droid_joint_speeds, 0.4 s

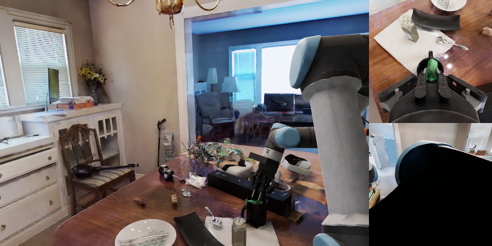R joints -239 -57 98 -115 -70 -129, 477 -369 112, 17 39 -90, 92 -38 1, 25. Camera 134 533 595, 61 -77 -18, -79 -61 -3

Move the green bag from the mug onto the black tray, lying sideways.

[0.00, 0.01, 0.01, -0.02, 0.00, 0.00, 0.71]
